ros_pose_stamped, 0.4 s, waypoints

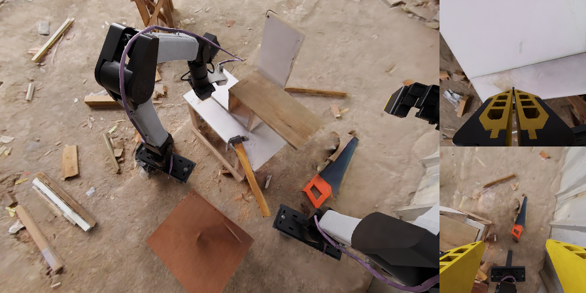R 278 -311 298, 47 1 -88, 0 -100 -1, 94. L 285 256 37, 5 1 -100, -56 -83 -3, 2. Camera -120 -33 692, 34 19 -92, 44 -90 -3
right_pose: {position: {x: 0.2782, y: -0.3105, z: 0.2982}, orientation: {x: -0.970, y: -0.001, z: -0.242, w: 0.003}}
right_gripper: {position: 0.0943}
left_pose: {position: {x: 0.2849, y: 0.2560, z: 0.0374}, orientation: {x: -0.956, y: 0.293, z: -0.023, w: 0.010}}
left_gripper: {position: 0.0020}

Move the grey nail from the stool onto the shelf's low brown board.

right_pose: {position: {x: 0.2783, y: -0.3105, z: 0.2982}, orientation: {x: -0.970, y: -0.001, z: -0.242, w: 0.003}}
right_gripper: {position: 0.0944}
left_pose: {position: {x: 0.2789, y: 0.2378, z: 0.1635}, orientation: {x: -0.857, y: 0.512, z: -0.040, w: 0.035}}
left_gripper: {position: 0.0004}
